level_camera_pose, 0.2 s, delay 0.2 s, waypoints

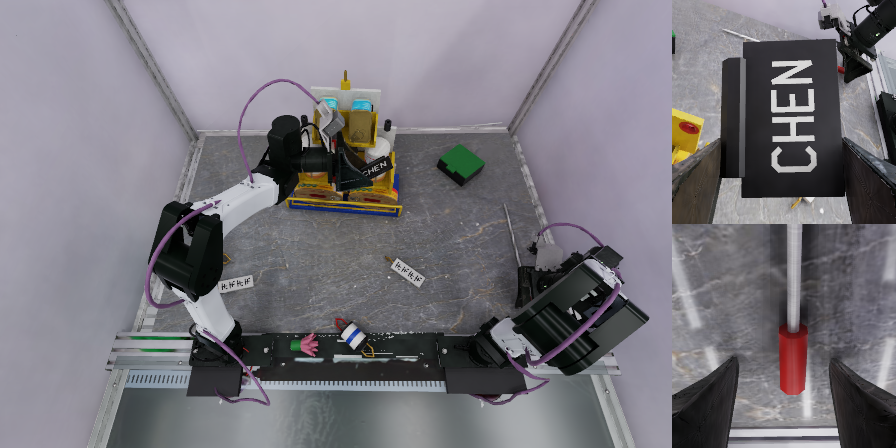R 474 841 222, 0 97 24, 100 1 -6, 50. L 49 591 466, 100 4 3, 5 -34 -94, 64. Camera 857, -3 87 49, 100 3 0
R619710306500597524600501494050 L512648366600504503505466406064

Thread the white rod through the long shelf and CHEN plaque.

R620710306502597525600500494011 L512648367600504503504466406023
